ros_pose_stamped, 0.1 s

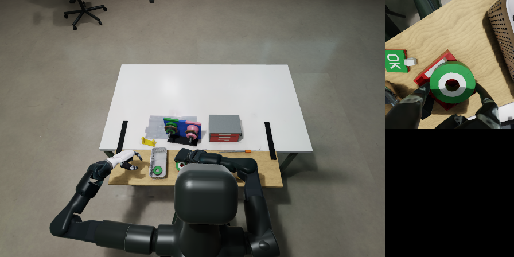R 429 111 36, 0 -3 -100, 45 89 -2, 67, tips 8 78 177, 8 162 189, -5 90 119, -23 94 124, -42 95 121. L 368 326 175, -14 -48 -87, 97 -24 -2, 39, tips -14 106 165, -14 169 173, 1 110 113, 22 112 112, 38 116 113. Camera -89 12 1257, 53 4 -85, 4 -100 -1
right_pose: {position: {x: 0.4286, y: 0.1114, z: 0.0356}, orientation: {x: 0.229, y: 0.973, z: -0.013, w: 0.004}}
right_gripper: {position: 0.0669}
right_thumb: {thumb_x: 0.0078, thumb_y: 0.0783, thumb_z: 0.1766}
right_index: {index_x: 0.0076, index_y: 0.1620, index_z: 0.1886}
right_middle: {middle_x: -0.0045, middle_y: 0.0900, middle_z: 0.1195}
right_ring: {ring_x: -0.0234, ring_y: 0.0941, ring_z: 0.1244}
right_little: {little_x: -0.0420, little_y: 0.0954, little_z: 0.1212}
left_pose: {position: {x: 0.3678, y: 0.3259, z: 0.1751}, orientation: {x: 0.760, y: 0.596, z: -0.210, w: 0.149}}
left_gripper: {position: 0.0390}
left_thumb: {thumb_x: -0.0140, thumb_y: 0.1063, thumb_z: 0.1652}
left_index: {index_x: -0.0138, index_y: 0.1691, index_z: 0.1730}
left_middle: {middle_x: 0.0010, middle_y: 0.1098, middle_z: 0.1126}
left_ring: {ring_x: 0.0216, ring_y: 0.1118, ring_z: 0.1124}
left_little: {little_x: 0.0378, little_y: 0.1155, little_z: 0.1128}

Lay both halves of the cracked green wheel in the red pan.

right_gripper: {position: 0.0833}
right_thumb: {thumb_x: 0.0079, thumb_y: 0.0775, thumb_z: 0.1767}
right_index: {index_x: 0.0076, index_y: 0.1636, index_z: 0.1883}
right_little: {little_x: -0.0419, little_y: 0.0954, little_z: 0.1210}
left_pose: {position: {x: 0.3678, y: 0.3257, z: 0.1752}, orientation: {x: 0.761, y: 0.596, z: -0.210, w: 0.150}}
left_gripper: {position: 0.0424}
left_thumb: {thumb_x: -0.0140, thumb_y: 0.1064, thumb_z: 0.1651}
left_index: {index_x: -0.0138, index_y: 0.1687, index_z: 0.1730}
left_little: {little_x: 0.0378, little_y: 0.1155, little_z: 0.1127}
